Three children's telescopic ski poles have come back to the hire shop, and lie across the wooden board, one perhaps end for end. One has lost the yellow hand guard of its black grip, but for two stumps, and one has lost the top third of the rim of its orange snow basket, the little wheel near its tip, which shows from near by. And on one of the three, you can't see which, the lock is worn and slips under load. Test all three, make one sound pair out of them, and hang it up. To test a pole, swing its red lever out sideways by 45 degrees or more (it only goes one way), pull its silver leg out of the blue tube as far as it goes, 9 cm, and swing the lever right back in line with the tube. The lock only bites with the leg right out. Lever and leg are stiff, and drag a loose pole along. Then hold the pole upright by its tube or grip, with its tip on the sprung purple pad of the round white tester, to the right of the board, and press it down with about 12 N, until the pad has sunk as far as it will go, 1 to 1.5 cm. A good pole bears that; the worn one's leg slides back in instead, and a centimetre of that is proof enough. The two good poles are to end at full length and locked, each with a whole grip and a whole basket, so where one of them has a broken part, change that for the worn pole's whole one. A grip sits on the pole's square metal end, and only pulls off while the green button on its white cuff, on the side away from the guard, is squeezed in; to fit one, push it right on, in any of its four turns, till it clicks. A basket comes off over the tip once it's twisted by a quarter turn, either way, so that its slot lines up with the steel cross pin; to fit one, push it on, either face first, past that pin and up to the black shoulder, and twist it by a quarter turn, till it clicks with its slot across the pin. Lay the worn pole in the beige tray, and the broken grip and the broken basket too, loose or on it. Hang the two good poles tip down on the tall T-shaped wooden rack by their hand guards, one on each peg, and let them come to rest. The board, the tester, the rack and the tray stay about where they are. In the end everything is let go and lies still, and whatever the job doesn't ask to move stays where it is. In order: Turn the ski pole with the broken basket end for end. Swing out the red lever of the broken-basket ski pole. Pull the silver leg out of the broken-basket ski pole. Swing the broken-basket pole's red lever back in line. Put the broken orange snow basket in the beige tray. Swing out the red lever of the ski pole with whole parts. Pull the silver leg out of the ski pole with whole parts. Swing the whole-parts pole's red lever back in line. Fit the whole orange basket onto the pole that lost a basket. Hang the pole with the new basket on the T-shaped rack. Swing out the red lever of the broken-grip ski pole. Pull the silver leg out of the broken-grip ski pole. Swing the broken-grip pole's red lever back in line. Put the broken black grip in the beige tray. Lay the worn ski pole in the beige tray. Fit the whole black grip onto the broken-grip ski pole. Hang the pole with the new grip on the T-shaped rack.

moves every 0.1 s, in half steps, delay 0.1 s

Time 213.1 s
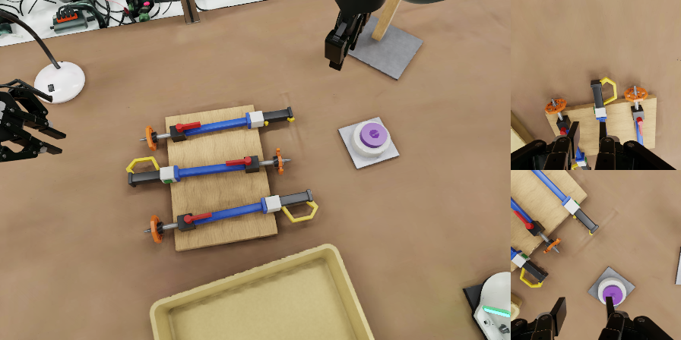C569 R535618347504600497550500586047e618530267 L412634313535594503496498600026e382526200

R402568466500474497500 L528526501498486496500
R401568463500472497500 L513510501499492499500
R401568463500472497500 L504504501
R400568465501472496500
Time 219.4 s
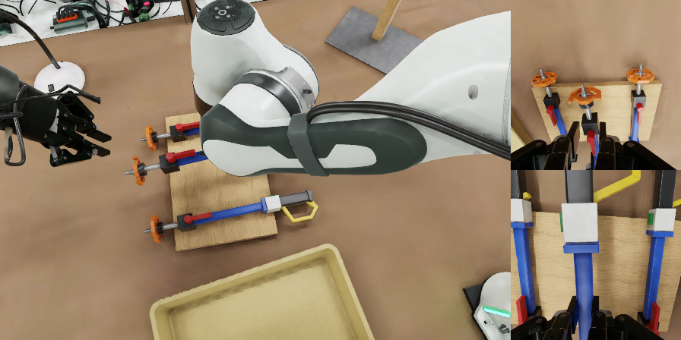C569 R480662323488599497523500403018e584550270 L432639315540592505486500599026e384528206

R501574501500514500490 L596544518501498496500
R499590501501506501490 L579568517
R497582503 L573578514
R497554500 L560572513
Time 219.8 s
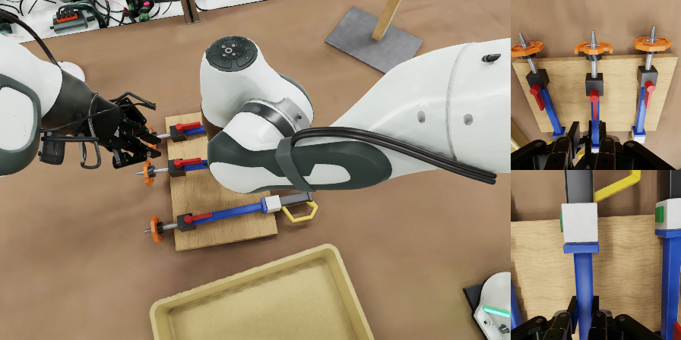C569 R481678323489599498515500401018e580555271 L451650318542591506485500599026e386533217

R499536499 L549558514
R497512500 L532538509
L522530506
L509514505
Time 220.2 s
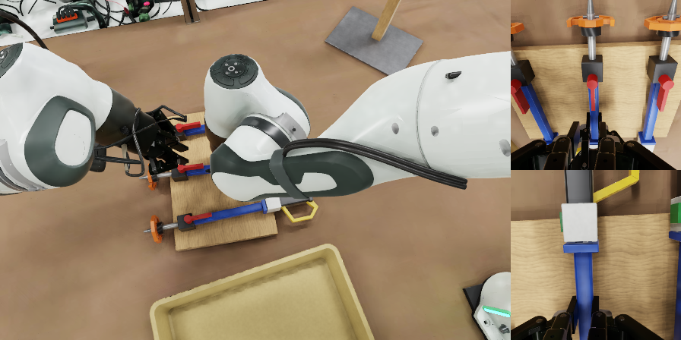C569 R481684323488599499515500401018e577558272 L461661320542591506485500599026e389538226

L502504504
L497498503
hold
hold
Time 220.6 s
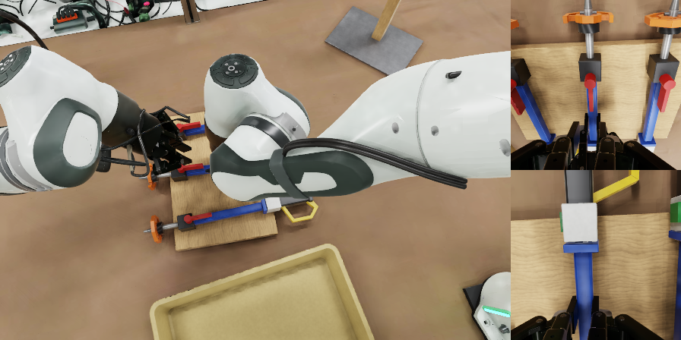C569 R480684323488599499515500401018e577558272 L462663320542591506485500599026e390540228

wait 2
L503524500
L508552499
L516570503
L520564507
L519544509
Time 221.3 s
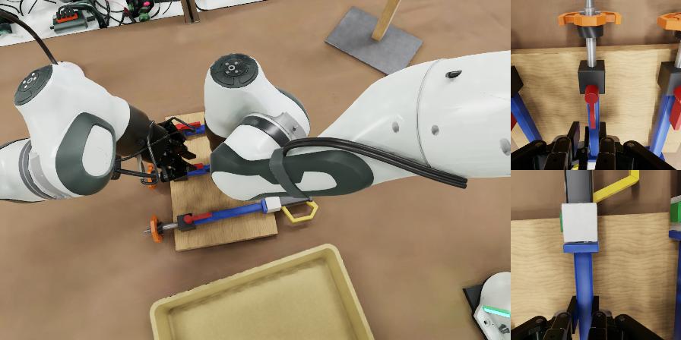C569 R480684323488599498515500401018e577558272 L463671320542591506485500599026e390543232

L516536509
L508522518
L504510528
L492500539
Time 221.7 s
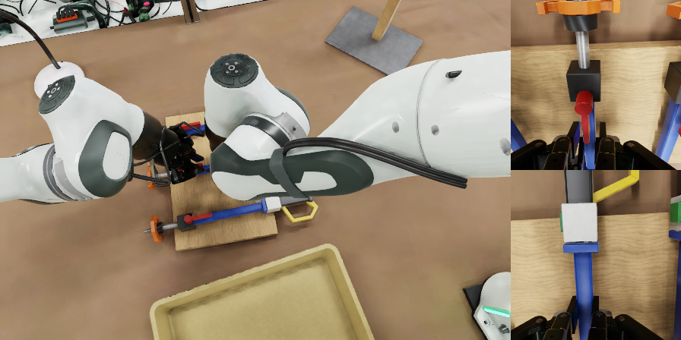C569 R480684323488599498515500401018e577558272 L466679322542591506485500599026e392549238

L488500543
R501502496 L480502541
R501502496 L476502533
R501502496 L487502515
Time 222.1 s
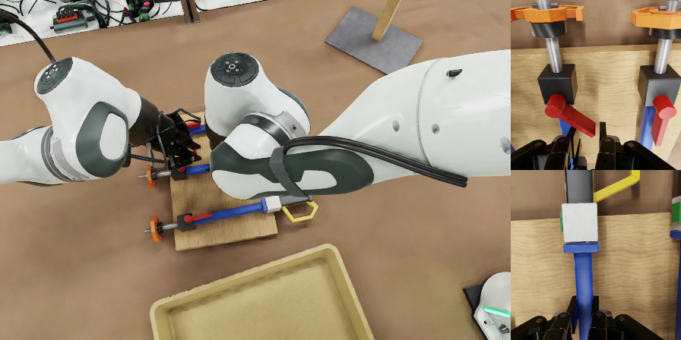C569 R480684323488599498515500401018e577558273 L463679329542591506485500599026e392551240

L495502509
L500482503
L500460503
L491458492499500504500
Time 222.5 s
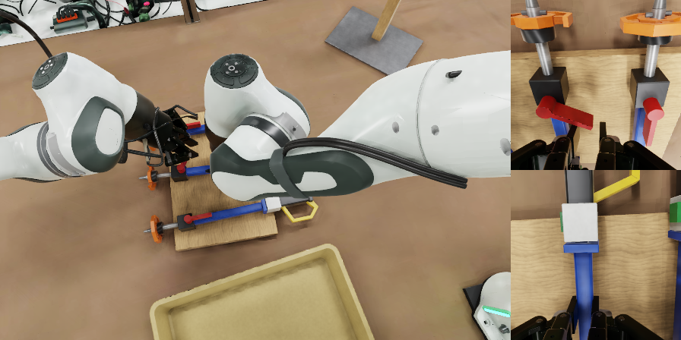C569 R480684323488599498515500401018e577558272 L462677331542591506485500599026e392551240

L481476483498500509500
L453498466497500521500
L432502453495500530500
L426498448496500531500
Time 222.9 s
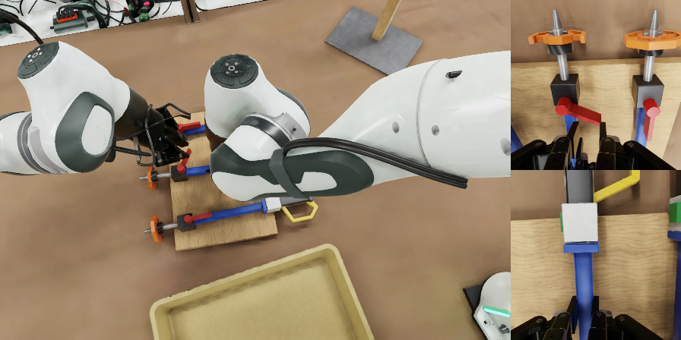C569 R480684323488599498515500401018e577558272 L456672326532595504485500599026e392545234

L436500454497500527500
L457520470498498520500
L473528482499498513500
L490546494
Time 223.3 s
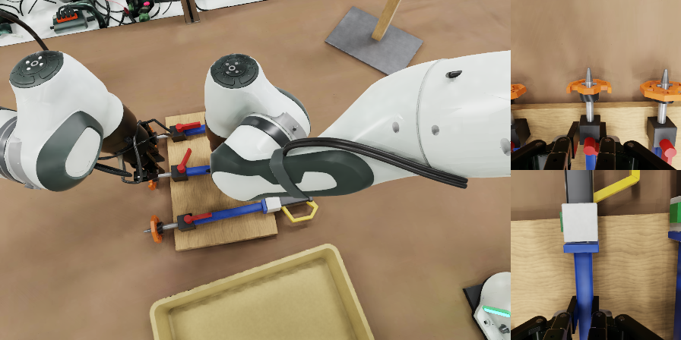C569 R481684323488599498515500401018e577558272 L444674318515599502485500599026e394541228

L497560497
L503558503
L504542504
L502516504500502500474
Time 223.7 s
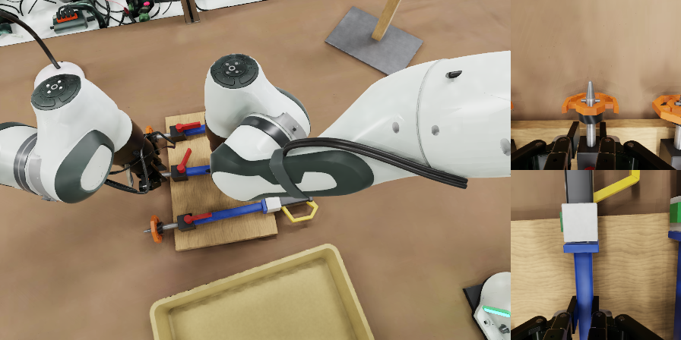C569 R480684323488599498515500401018e577558272 L443684317514599502484500599026e396544232

L501506501500502500474
L501502501500500500477
L501504501500500500487
L501504501500500500489
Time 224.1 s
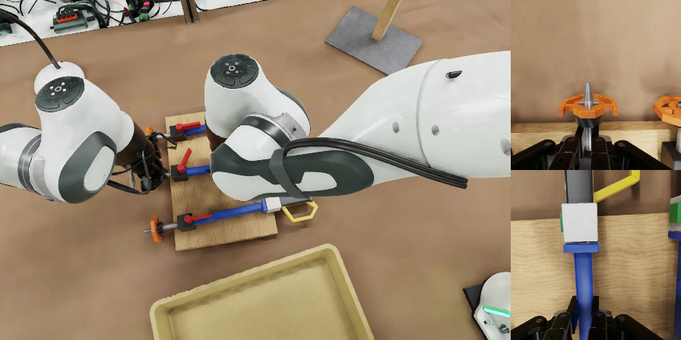C569 R480684323488599498515500401018e577558272 L443685317514599502485500599011e396545233

L501504501500500500489
L476502497500500500489
L449502492
L423502488
L414502485
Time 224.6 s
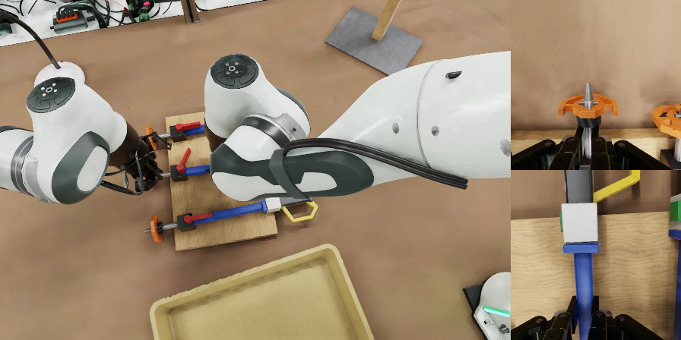C569 R480684323488599499515500401018e577558272 L438685317514599502485500599011e394544232

L426502487
L431502487
L446500489
L458500493
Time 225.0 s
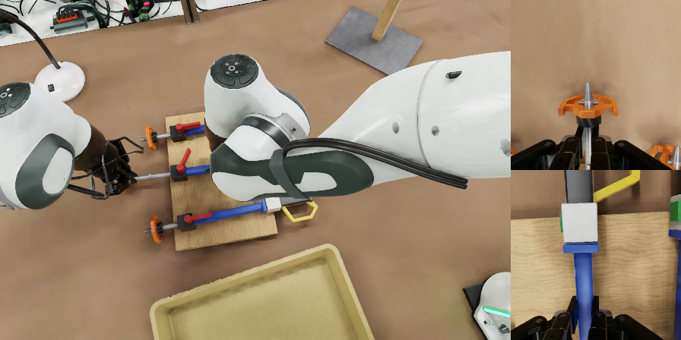C569 R480684323488599499515500401018e577558272 L425686315514599502485500599011e389541230

L480500496
L490500496
L493500499
L493500499
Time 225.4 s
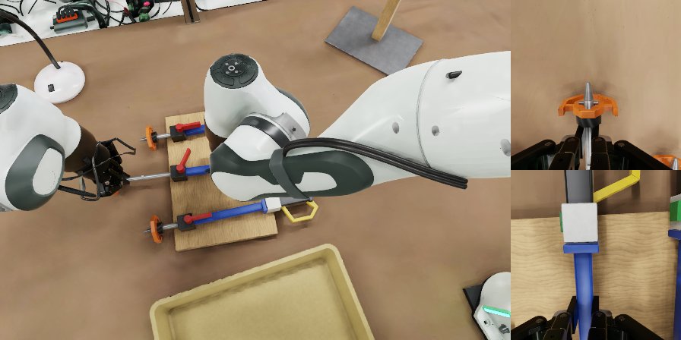C569 R480684323488599498515500401018e577558272 L420686314514599502485500599011e388541230

L493500499
L493500499
L493500499
L493500499
L493498499500500500540
L493498499500500500540
L493496499500500500540
R502502504 L494496495499500501535
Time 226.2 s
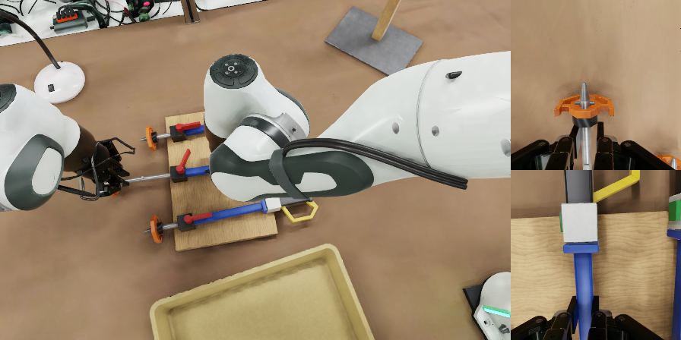C569 R480684322488599498515500401018e577558272 L420686315514599502485500599021e388541230

R502502504 L513486498501500487525
R502502504 L531476504503500476515
R496500502 L550468510506502466506
R494500500 L551470508505502467500
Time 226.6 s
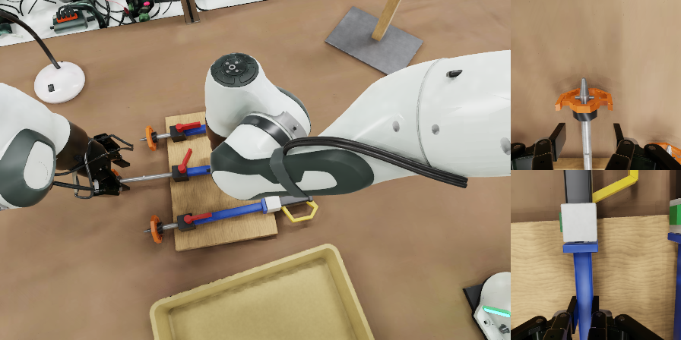C569 R481684323489599498515500401018e577558272 L423682315525597504485500599056e385540229

R494500500 L556476509504500471500
L560484511503500479500
L577494515502500489500
L586500518
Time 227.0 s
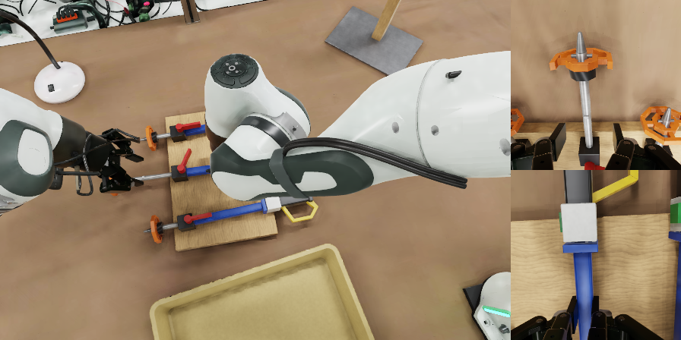C569 R481684323488599498515500401018e577558272 L434678317541591506485500599056e382540230

L589502517
L583502518
L570502517
L566502513
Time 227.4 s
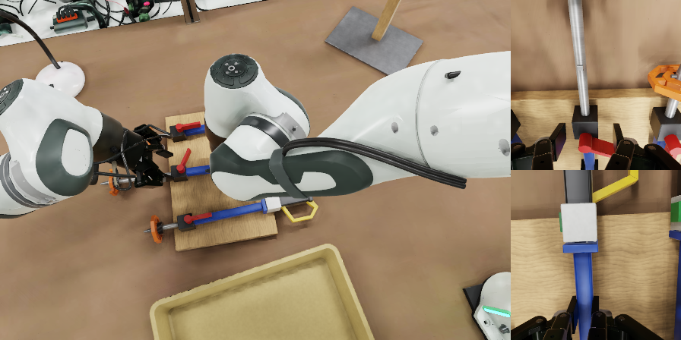C569 R480684323488599498515500401018e577559272 L451679320542591507485500599056e387544234

L557500502
L549500496
L541498481
L539500468
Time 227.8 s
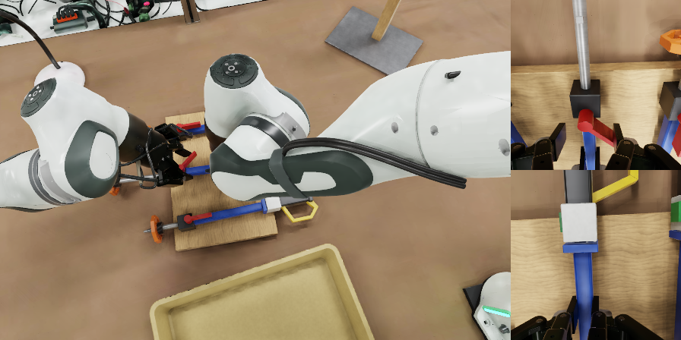C569 R480684323488599498515500401018e577559272 L461679320541591507485500599056e392546235

L530498463
L526496464
L514496481
L509496492
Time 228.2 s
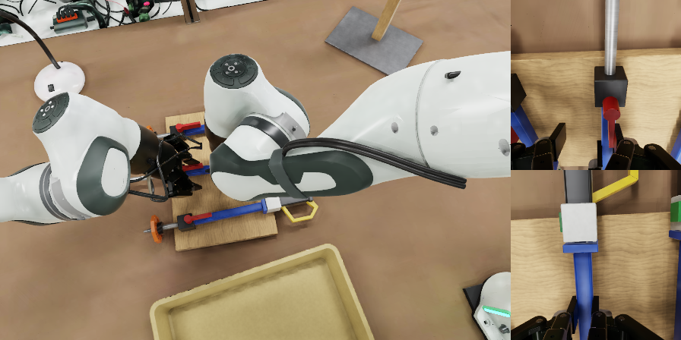C569 R480684323488599498515500401018e577559272 L465679314541591507485499599056e394545234

L508498497
L508498497
L508498497
L508498497
L507498495
L507498495
L505498497
L501464501
L498430509
L477402511499498501500
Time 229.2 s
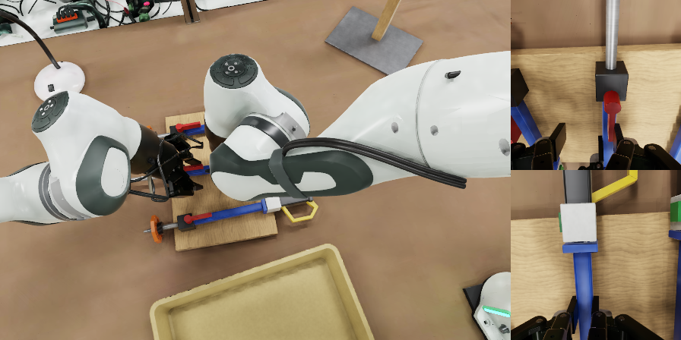C569 R480684323488599498515500401018e577559272 L466678314542591507485500599056e394544233

L454406513
R503460497 L433418510498500506500
R504422498 L422418506499502507500
R524380503504498490490 L427428504499502507500
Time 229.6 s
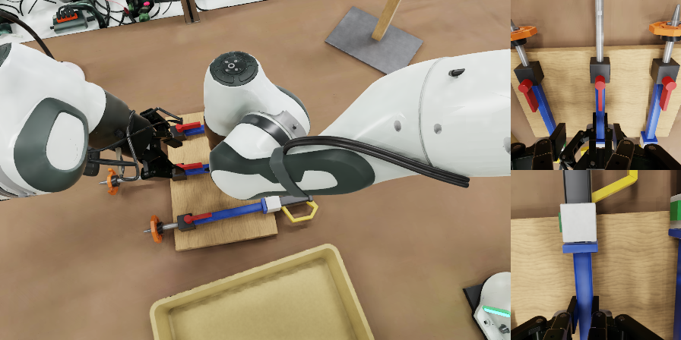C569 R480680323488599499515500401018e579557272 L457656317540591506484500599056e390535220

R543372506507494483490 L436440502
R556380509513492477490 L458462503
R560384513515490474490 L468472503500500503500
R573388517517490469490 L486486501
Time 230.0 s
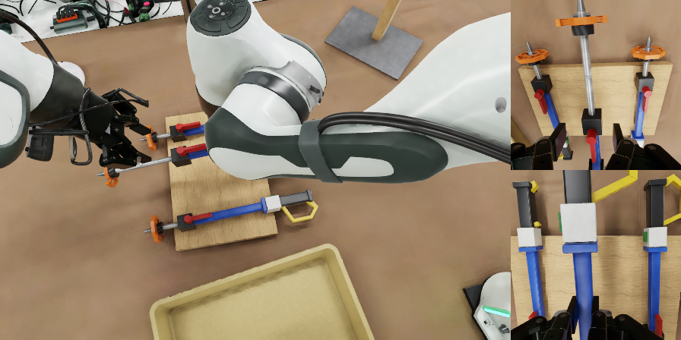C569 R488654325500600505521505402018e587546266 L446644318538592505485500599056e387531212

R576388517518490468490 L495496503
R586396520521486465490 L497502503
R593404521523484462490 L497502503
R599410524523484459490 L496500504
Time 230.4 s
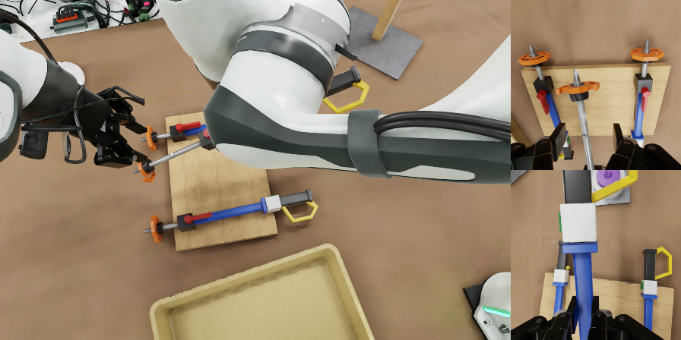C569 R505632329523595520532512406018e593539261 L445643317537593505485501599056e387530211

R601410525524484457490 L496500504
R605412526526484456490
R605416524526482456490
R609420525526482456490
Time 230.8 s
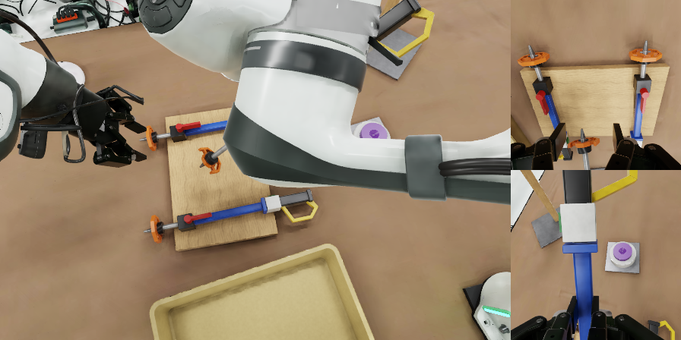C569 R526613335547579540548516414018e599535257 L444643318537593505485500599056e387530211

R609420528527482454490
R612430527527480454490
R611438526527480454490
R609460525526480456490
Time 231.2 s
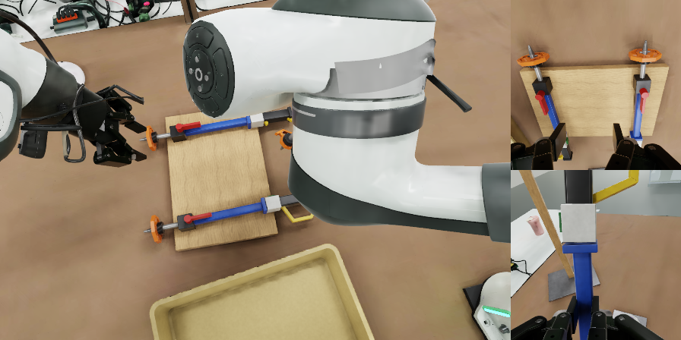C569 R548597341562550560564513424018e609530253 L444643318537593505485500599056e387530212

R605472526526482456490
R585492522522484463490
R570500517518486471490
R546514509510492482490
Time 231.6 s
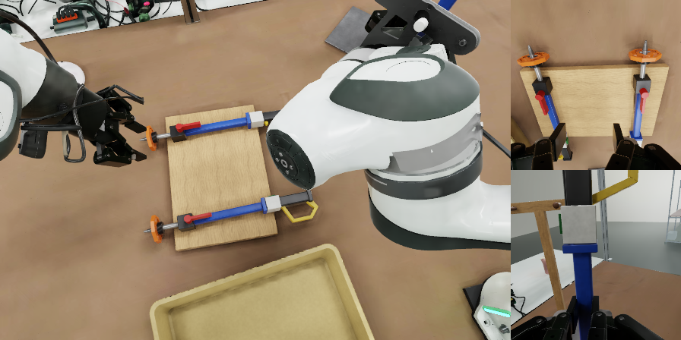C569 R567593346564521574575504434018e620526251 L444643318537593505485500599056e387530212

R533524505508494488490
R513540503504498493490
R506552502
R499546501
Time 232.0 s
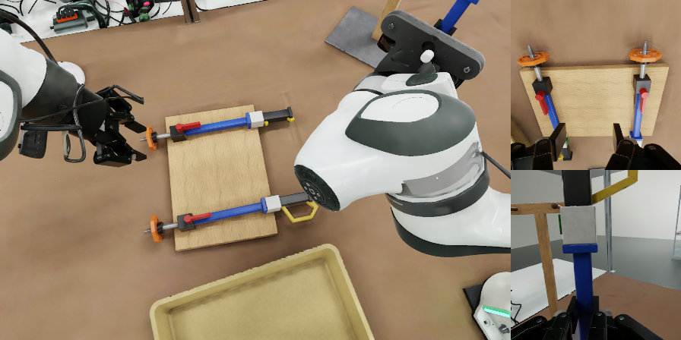C569 R573599347562512577578501437018e621526251 L444643318537593505485500599056e387530212

R500530500
R504520498
R504524498
R503530497
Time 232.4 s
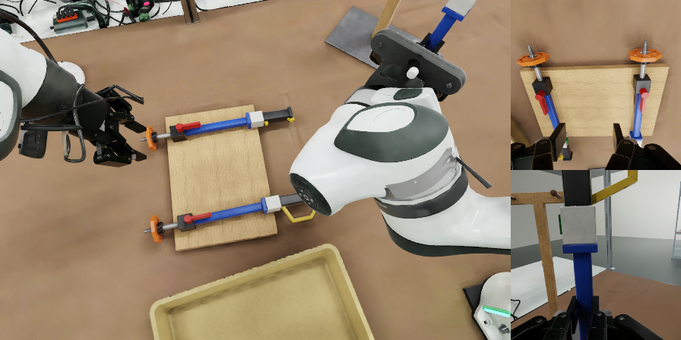C569 R573606348562512577578501437018e616527252 L444643318537593505485500599056e387530212

R503532500
R504522501
R504514498
R503510497
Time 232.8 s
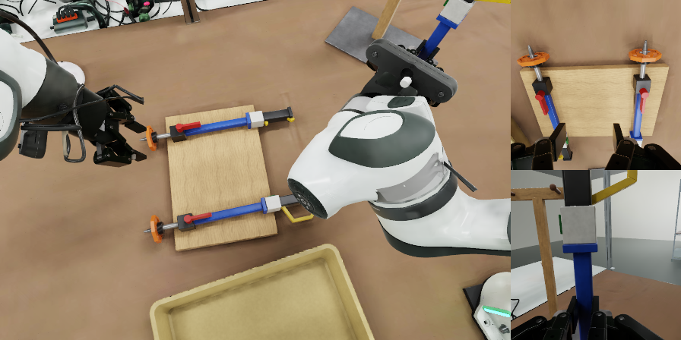C569 R573609348563511577577501437018e613528253 L444643318537593505485500599056e387530212

R503512497
R503512497
R503512497
R503512497
R504512498
R504514498
R503516497
R503516497
R504516498
R504516498
R504516498
R504514498
R504514498
R504514498
R503514497
R503516497
R504520498
R504520498
R504518498
R504516498
R504514498
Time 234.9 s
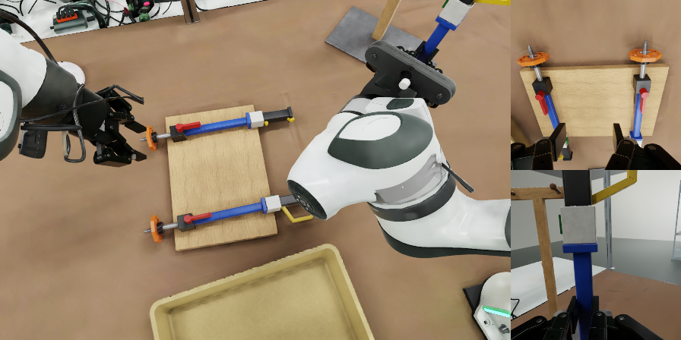C569 R573610348563511577577501437018e613528253 L444643318537593505485500599056e386530211

R503514497
R503516497
R503516497
R504516498
R504518498
R504520498
R504520498
R503520497
R503520497
R503520497
R503520500
R503520500
R503520500
R504520498
R503520497
R503484497 L483504495502500486524
R503450497 L466506494504500474524
R496426496495500506490 L437512490507500458521
R487426494493502507490 L434508487508500451512
